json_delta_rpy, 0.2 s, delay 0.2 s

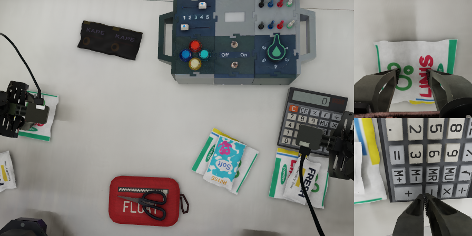R 328 -481 43, 17 -6 -98, 96 -19 18, 0. L 379 346 24, 0 -1 -100, -99 17 0, 46. Camera 297 -187 860, 9 13 -99, 4 -99 -13

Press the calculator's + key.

{"right": {"position": {"x": -4.6, "y": 3.4, "z": -4.5}, "rotation": {"roll": 0.7, "pitch": 0.9, "yaw": 0.2}}}
